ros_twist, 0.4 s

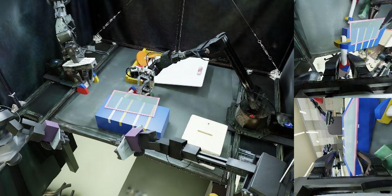R -113 34 110, -97 12 -19, 20 0 -98, 62. L -202 236 186, -2 -31 -95, 6 -95 30, 16. Camera -799 -279 800, 68 27 -68, 37 -93 0

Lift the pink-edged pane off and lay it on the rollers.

right_twist: {linear: {x: -0.001, y: -0.001, z: 0.000}, angular: {x: 0.00, y: 0.00, z: 0.00}}
right_gripper: {position: 0.058}
left_twist: {linear: {x: 0.000, y: 0.000, z: 0.000}, angular: {x: 0.00, y: 0.00, z: 0.00}}
left_gripper: {position: 0.000}
